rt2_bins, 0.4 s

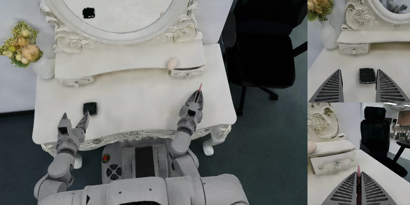R 467 -289 64, 84 -43 -34, -45 -89 0, 9. L 396 274 125, 83 0 -56, 0 -100 0, 89. Camera -18 -42 1237, 37 -2 -93, -10 -100 -1

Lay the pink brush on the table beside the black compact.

0 128 168 127 128 128 149 255 128 128 128 128 128 128 63
